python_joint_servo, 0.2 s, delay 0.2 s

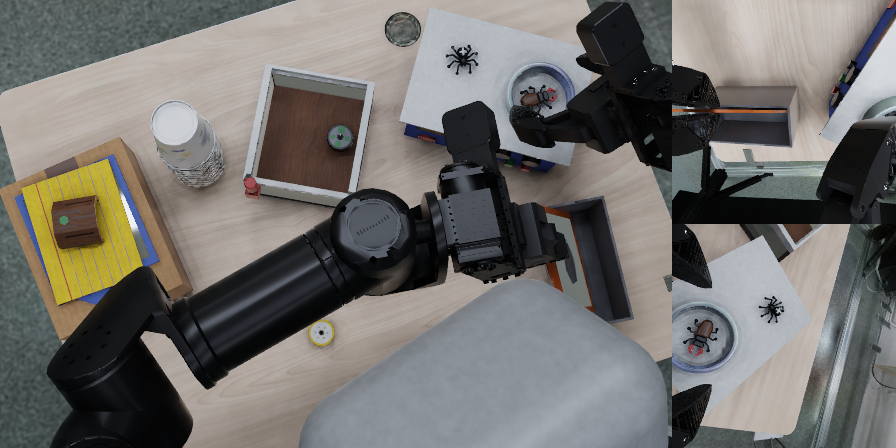R joints -53 -77 91 -116 -84 17 -24, 406 -287 147, 53 19 -82, 33 -94 0, 92. L joints -42 7 -81 -89 134 20 64, 213 -221 154, -15 -45 -88, -9 -88 47, 3. Camera 157 50 1233, 15 -5 -99, -31 -95 0
right.servo_j([-0.933, -1.345, 1.597, -2.025, -1.459, 0.298, -0.411])
right.gripper.move(0.092)
left.servo_j([-0.737, 0.126, -1.409, -1.554, 2.343, 0.345, 1.112])
left.gripper.move(0.003)

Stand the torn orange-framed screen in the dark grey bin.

right.servo_j([-0.896, -1.291, 1.617, -1.944, -1.424, 0.247, -0.390])
left.servo_j([-0.741, 0.123, -1.411, -1.551, 2.346, 0.345, 1.112])
left.gripper.move(0.028)
